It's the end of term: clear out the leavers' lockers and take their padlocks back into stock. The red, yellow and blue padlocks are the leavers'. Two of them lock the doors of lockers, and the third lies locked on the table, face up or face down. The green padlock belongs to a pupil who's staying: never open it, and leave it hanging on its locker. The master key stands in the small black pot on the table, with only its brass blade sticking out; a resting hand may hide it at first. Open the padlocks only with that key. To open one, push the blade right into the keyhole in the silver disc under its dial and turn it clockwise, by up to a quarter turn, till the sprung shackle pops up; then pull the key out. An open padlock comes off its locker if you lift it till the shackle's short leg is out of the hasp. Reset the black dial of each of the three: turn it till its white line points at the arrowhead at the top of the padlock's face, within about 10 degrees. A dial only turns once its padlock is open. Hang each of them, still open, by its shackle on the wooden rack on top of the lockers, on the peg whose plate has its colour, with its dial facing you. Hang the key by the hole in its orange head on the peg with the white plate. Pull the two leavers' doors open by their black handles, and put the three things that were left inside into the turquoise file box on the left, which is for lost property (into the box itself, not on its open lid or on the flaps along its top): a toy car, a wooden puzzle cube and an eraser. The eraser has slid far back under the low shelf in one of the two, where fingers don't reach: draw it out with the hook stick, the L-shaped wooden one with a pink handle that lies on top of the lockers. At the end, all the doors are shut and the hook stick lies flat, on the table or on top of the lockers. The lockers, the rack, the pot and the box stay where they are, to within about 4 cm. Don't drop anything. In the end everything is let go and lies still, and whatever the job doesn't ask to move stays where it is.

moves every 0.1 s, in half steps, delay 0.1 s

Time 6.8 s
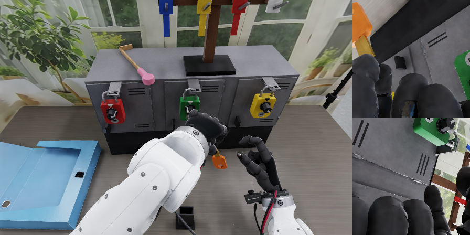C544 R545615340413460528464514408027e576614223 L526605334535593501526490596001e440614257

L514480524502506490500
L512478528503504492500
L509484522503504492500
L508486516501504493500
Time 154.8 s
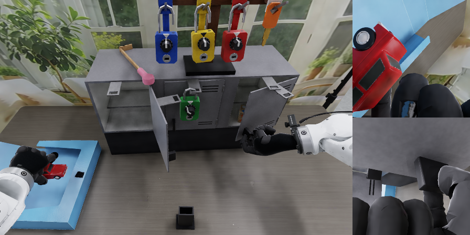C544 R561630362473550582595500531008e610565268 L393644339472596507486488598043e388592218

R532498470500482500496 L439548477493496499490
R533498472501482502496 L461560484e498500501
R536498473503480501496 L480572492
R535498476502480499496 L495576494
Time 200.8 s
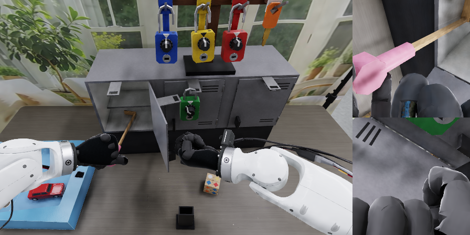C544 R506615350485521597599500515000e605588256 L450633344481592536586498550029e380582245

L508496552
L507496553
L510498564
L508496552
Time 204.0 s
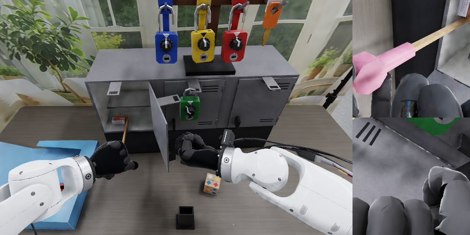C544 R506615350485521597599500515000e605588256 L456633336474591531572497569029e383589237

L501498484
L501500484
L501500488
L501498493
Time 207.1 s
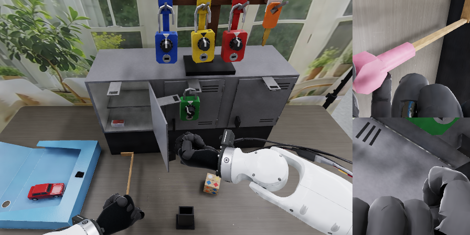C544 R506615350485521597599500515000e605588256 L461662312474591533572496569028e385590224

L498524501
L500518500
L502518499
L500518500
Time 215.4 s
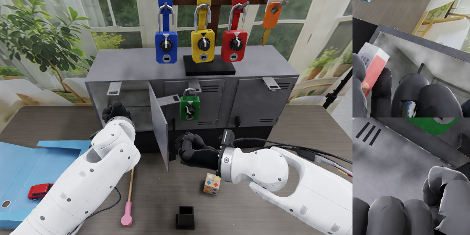C544 R506615350485521597599500515000e605588256 L447629371449586510495486599017e421610260

L501496470
L502496477
L500498482
L501498484
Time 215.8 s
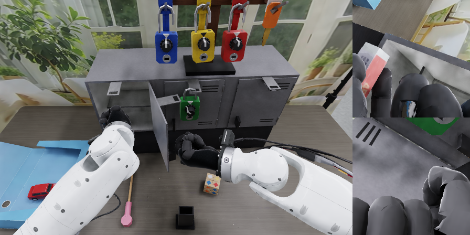C544 R506615350485521597599500515000e605588256 L448629366450586510495486599017e420611256

L501498484
L501498484
L499498485
L499498489
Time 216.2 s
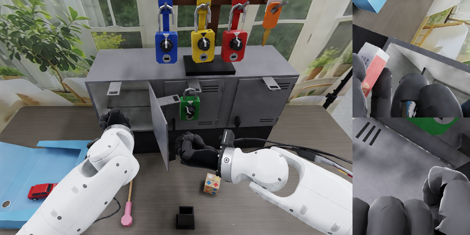C544 R506615350485521597599500515000e605588256 L448628363450586510495486599017e419611254

L500500496
hold
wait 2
L470508498500496500490
L441516494500494500490
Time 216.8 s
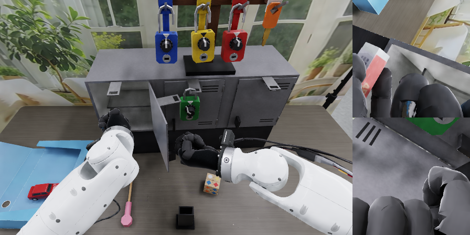C544 R506615350485521597599500515000e605588256 L447629362449586510495486599017e418611253

L427520492500492500490
L429518493499492498490
L429518493499492498490
L428518494500490500490
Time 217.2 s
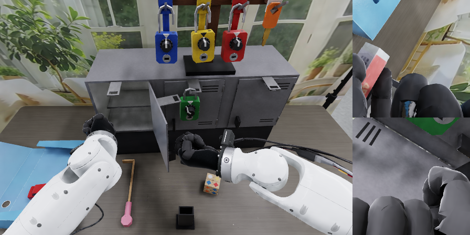C544 R506615350485521597599500515000e605588256 L434632360449586507490486599017e412610249

L428520492500490500490
L427522492500492500490
L427522492500492500490
R477500489e498498510 L427522492500490500490
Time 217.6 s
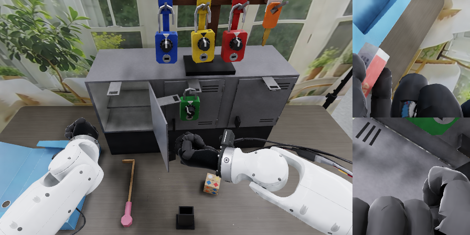C544 R506615350485521597599500515000e604588256 L420636359449586504485486598017e406608244

R455500478500504500500e489506514 L427522492500490500490
R439500468 L427520492498492501490
R436500472 L427520492498492501490
R436500476500502500500 L425520493500490500490
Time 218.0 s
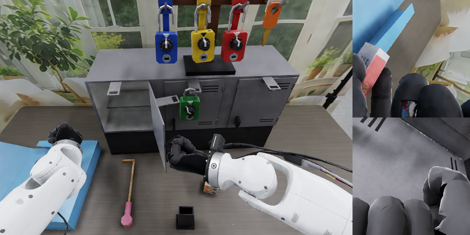C544 R498615346488521597599500513000e602589258 L406640358448586501479486597017e402606241

R435498479 L427522492500490500490
R433498483499502503500e466514531 L427522492500492500490
R435498491e463508537 L427522492499492498490
R436500492500502500500 L424520492500490500490
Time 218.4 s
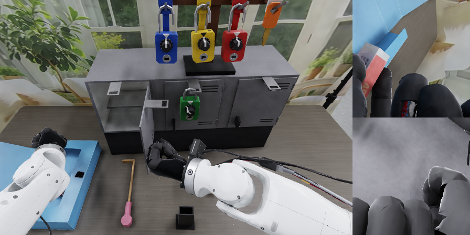C544 R486615343490521597600500510000e595594262 L392645356449586499474486596017e399604239

R436500501 L431530492500490500490
R434500507500502500500 L438544493500492500490
R438498511500504500500e450502543 L444546492500494500490
R439498517500504500500e448494549 L466558495
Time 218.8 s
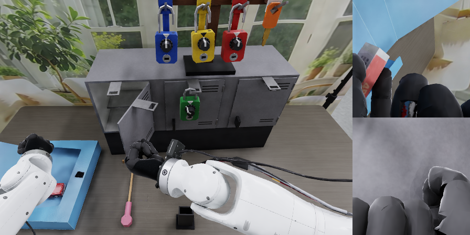C544 R473615344493521597600500507000e585597269 L379651355448586496469485594017e398603238

R439500526502502499500 L486568498
R444500526502504499500 L497568499
R447500533 L497552499
R446500543500504500500e439486540 L498542501
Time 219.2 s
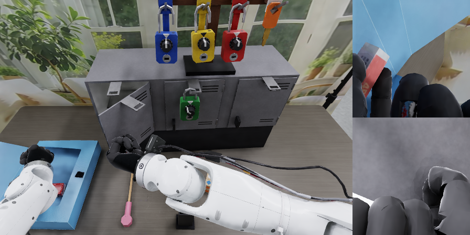C544 R462615349496521598600500504000e574597276 L375664355449586496468486594017e401605240

R456498541e451482536 L499530503
R460498545502504499500 L501514502500498500516
R463500555 L499502503500498500516
R467498550500504500500 L502498504500500500509
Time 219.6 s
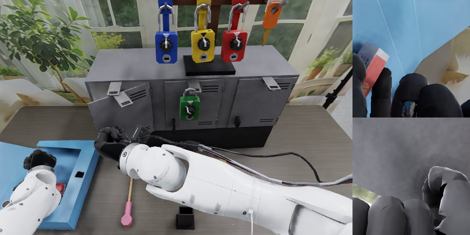C544 R453615358498521598600500502000e563595282 L375669354448586495468486594022e403606241

R479496547
R482498540500504500500
R490498537
R492498524
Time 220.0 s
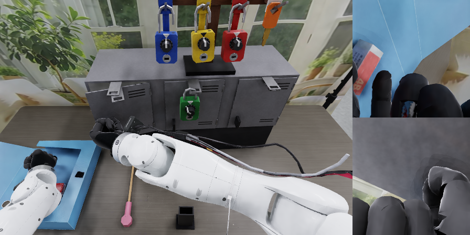C544 R449615367501521598600500499000e555593285 L375669355448586495468486594027e403607241

R495498521
R494498519
R496496518500502500500
R496496511
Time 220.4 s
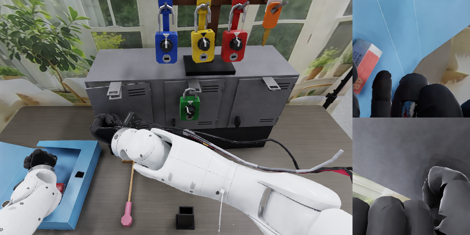C544 R448615371501521598600499499000e552591287 L375669355448586495468486594027e403606242

R496496509
R497498513
R497498515
R498498514
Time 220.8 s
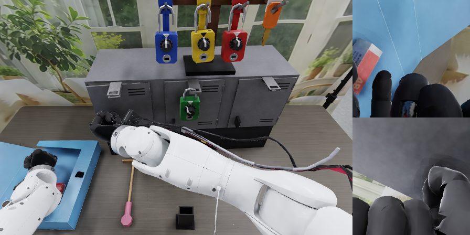C544 R447615373502521598600499498000e551591287 L375669355448586495468486594027e403606242

R497498508
R499498503
hold
hold
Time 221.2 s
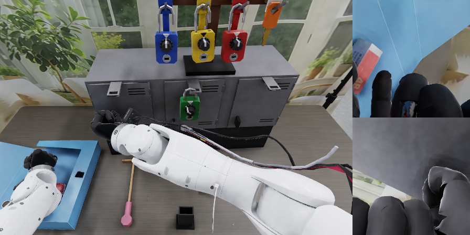C544 R447615375502521598600499498000e550590288 L375669355448586495468486594027e403606242

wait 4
R497498504
R499498507
R501500506
R501498506
R503498505
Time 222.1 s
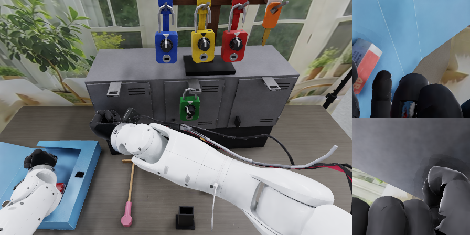C544 R446615375501521598600500499000e550590287 L375669355448586495468486594027e402606241

R503498505
R503498505
R503498505
R503498505
R503498505
R503498505
R503498505
R503498505
R503498505
R503498505
R511498478500502500523 L500470500
R521498449500502500523 L500440500
R522504428500500500514 L496424502
R510506454 L497456499
R530504476 L514464497501502497500
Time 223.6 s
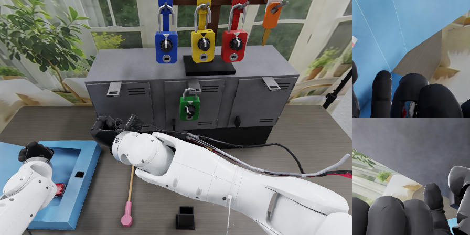C544 R450614366502521598600500498020e557593285 L376658355448585495468486594027e399604239

R559502484 L529460492497504495500
R575504484 L536446495500504496500
R547502487e549490495 L521466496
R546502490e550486497 L536488495500506496507
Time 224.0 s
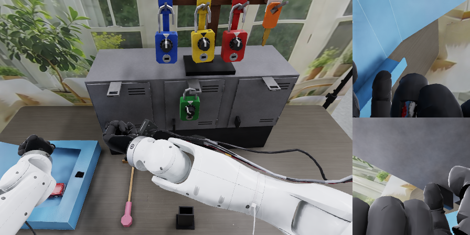C544 R460615363502521598600500498020e567594282 L382650354450587496470487594027e397603237

R559498488500496500500 L554500491499508494507
R575502489 L569500490498510492500
R548502493 L546504490497506495500
R546502493 L546504493498506496506
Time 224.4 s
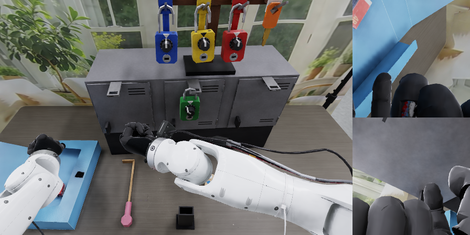C544 R472614361501521598600500499020e579591280 L392649353454589498474489596033e398604236

R560500490 L558506491497508495506
R576502491 L573504490498510492500
R547502492 L546504493499506494500
R547502492 L546504493497506495505
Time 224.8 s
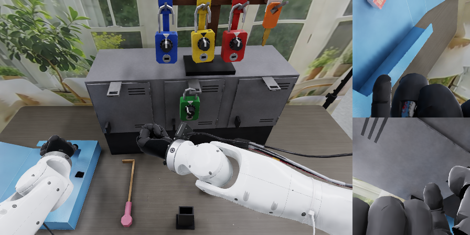C544 R483614359501521598600500499020e588589275 L403649352457590499479491597038e400605235

R560500490500498500500 L557504489497508495505
R577502492 L573504490498510492500
R549502495 L546504493497506495500
R548502493499498498500 L546504493498506496505
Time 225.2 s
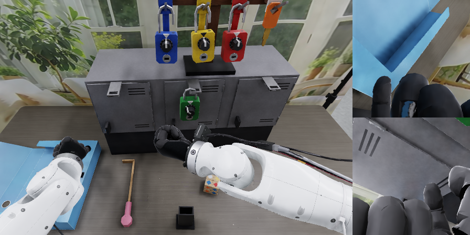C544 R495614357500521598600500500020e597585270 L414650350461592500483493598042e402607235

R560500490 L559502492499508494505
R578502494 L572502492498510492500
R549504495 L545500495498506496500
R549504495 L545500495500506496505
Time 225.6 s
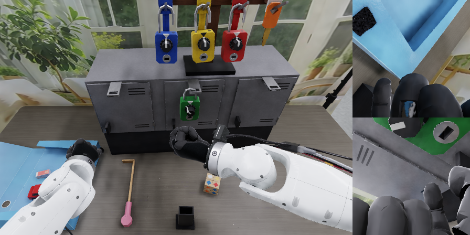C544 R506614356499521598600500501020e605580264 L425650349464593501488495599046e405608235

R561500492 L557500493499508494505
R578502494500500500500 L571502491498510492500
R549502495 L545500495498506496500
R551504494 L545500495498506496506
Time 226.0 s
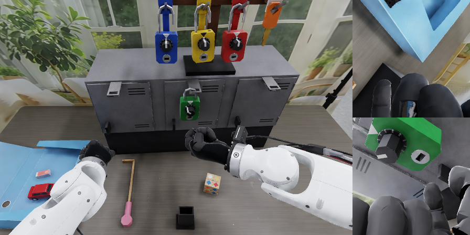C544 R518613355498521598600501502020e611575258 L436650348468595502493496600050e408610235

R561502492 L558500495499508494506
R578504494499500498500 L571502491498510492500
R550504497 L544502493500506496500
R553504498 L545500495500506496505
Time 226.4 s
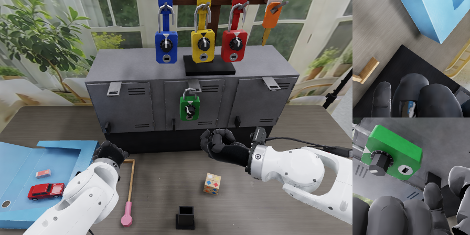C544 R529613353497521598600501503020e616570252 L447651346472596502499497600055e411612237

R563502492 L560500494499508494505e513504512
R580504495499500498500 L572502492498510492500e516506514
R553504498 L545502495497506495500
R553504498 L544504493497506495505
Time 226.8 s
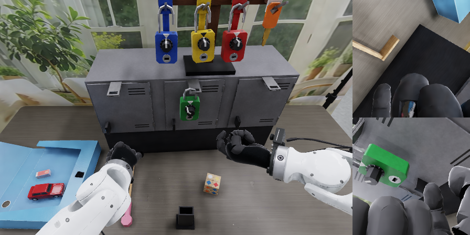C544 R541613352496521598600501504020e619565247 L459650345476597503504498600058e414613238

R562502493 L557504493497508495505
R580504495 L571504491496510493500
R553504498 L542502494498506496500
R553504498501500497500 L542504494498506496500
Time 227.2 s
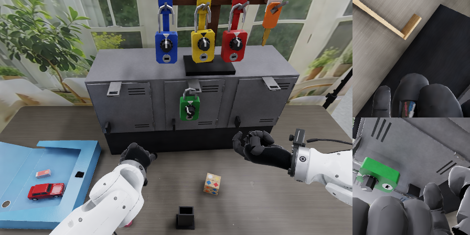C544 R552613351496521598600501504020e621561243 L470650344480598503509499600063e419614240

R562502493 L557504493499508494500
R582506494 L570504492498510492500
R552506496 L542504494498506496500
R552506496 L543502496498506496500
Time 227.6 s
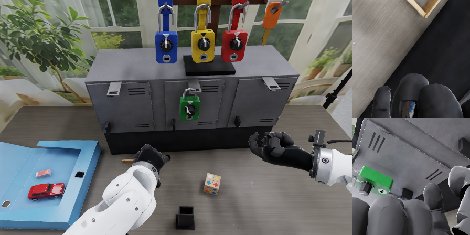C544 R564612350495520598600500505020e622557240 L481651342484599503515500599063e423615241

R563502492497498499500 L557504493497508495500
R582506494 L570504492499510494500
R554504500 L544504493498506496500
R553502498 L544504493498504496500
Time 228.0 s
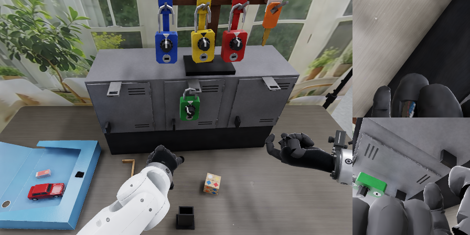C544 R575613349494521598600500506020e622555239 L492651341488599503520500598063e428616243

R563500492500498500500 L557504493497506495500
R580504495 L570504492498510492500
R553504498 L543504496500506496500
R522504500 L544504493498506496500
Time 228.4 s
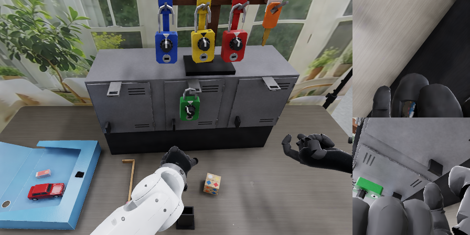C544 R587612348493521598600500507020e622555238 L504651340492600502525500597063e434617245

R504502498 L560504494497508495500
L568504492496510493500
L542506494497506495500
L531504495498504496500
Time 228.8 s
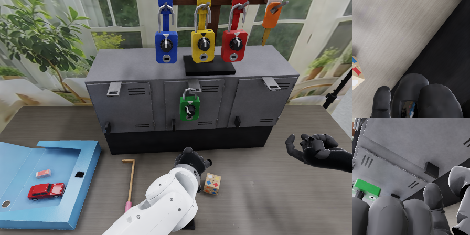C544 R588612348494521598600500506020e622555238 L515651339496600501530500595063e439617247

L534504496498504496500
L536502495
L527504495499504498500
L519504497
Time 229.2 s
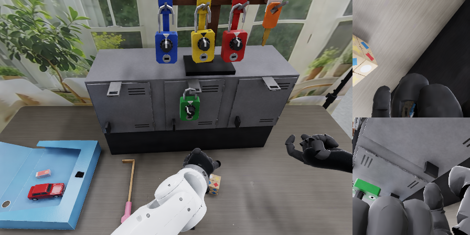C544 R589612348494521598600500506020e622555238 L521651338498600501533500595063e443617248

L515504499499502498500
L515502499
L514504497498502496500
L514504497
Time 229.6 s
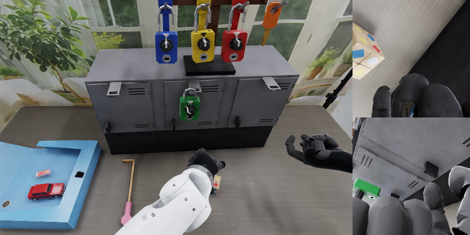C544 R589613348494521598600500506020e622555238 L525651337499600501534500594063e444616249

L513504498
L509502500
hold
hold
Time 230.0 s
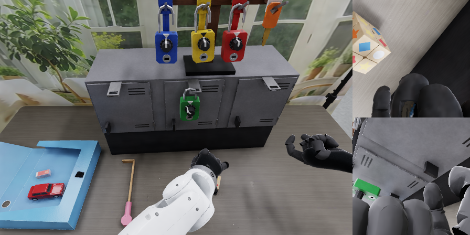C544 R589613348494521598600500506020e622555238 L527652337500600500535500594063e446616250

hold
L501514511490498503500
L504526521481494507500
L506528529477492507500
L506528529477492507500
